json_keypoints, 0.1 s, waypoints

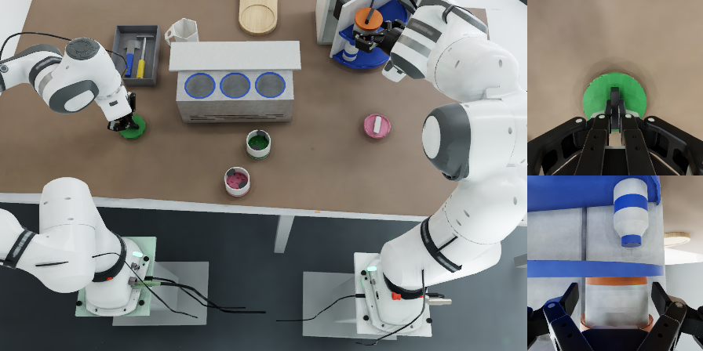R 683 -291 150, 76 49 -42, -54 84 1, 87. L 381 397 28, 0 0 -100, -97 25 0, 11. Camera -187 -27 1094, 37 1 -93, 6 -100 1
{"right": {"points": [591.3, -350.4, 201.0, 711.5, -336.5, 149.7, 653.7, -246.4, 150.4]}, "left": {"points": [380.4, 397.1, 147.9, 366.0, 400.4, 27.8, 395.6, 392.6, 27.9]}}

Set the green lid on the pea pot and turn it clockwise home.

{"right": {"points": [588.5, -351.1, 200.6, 708.6, -336.9, 149.1, 650.6, -246.8, 150.3]}, "left": {"points": [380.6, 396.8, 147.9, 371.2, 399.1, 27.8, 390.5, 393.9, 27.9]}}
